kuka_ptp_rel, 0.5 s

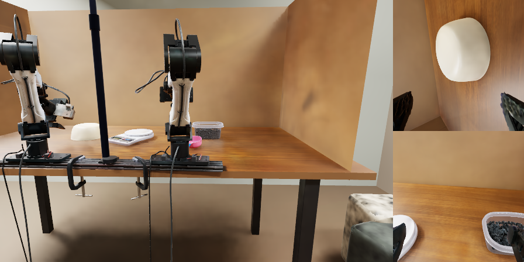R joints 12 50 21 16 6 2, 327 -198 221, 97 10 -23, 10 -100 0, 95. L joints 33 60 22 -5 35 116, 287 322 125, 83 -15 -54, -54 8 -84, 95. Camera -767 -351 290, 98 6 -20, 6 -100 0

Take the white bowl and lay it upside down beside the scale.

R: GRIP(96.1)
L: PTP_REL {A1 -0.08, A2 0.15, A3 0.20, A4 0.03, A5 -0.06, A6 -0.06}
L: GRIP(96.1)
